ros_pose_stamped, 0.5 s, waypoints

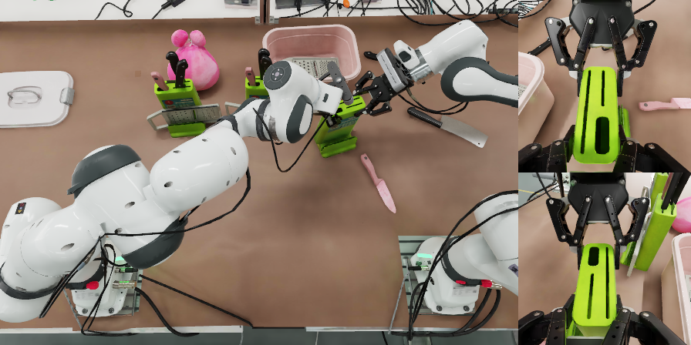R 457 -264 183, -21 70 -69, 95 30 2, 49. L 435 -200 186, 20 -56 -81, -95 -32 -2, 49. Camera -45 29 1035, 32 1 -95, -1 -100 -1
right_pose: {position: {x: 0.4568, y: -0.2643, z: 0.1833}, orientation: {x: -0.540, y: -0.743, z: -0.240, w: 0.315}}
right_gripper: {position: 0.0488}
left_pose: {position: {x: 0.4355, y: -0.1997, z: 0.1865}, orientation: {x: 0.769, y: -0.559, z: 0.257, w: 0.174}}
left_gripper: {position: 0.0486}

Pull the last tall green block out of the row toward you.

right_pose: {position: {x: 0.4016, y: -0.2291, z: 0.1854}, orientation: {x: -0.588, y: -0.707, z: -0.252, w: 0.302}}
right_gripper: {position: 0.0078}
left_pose: {position: {x: 0.3875, y: -0.1626, z: 0.1885}, orientation: {x: 0.734, y: -0.603, z: 0.245, w: 0.195}}
left_gripper: {position: 0.0090}
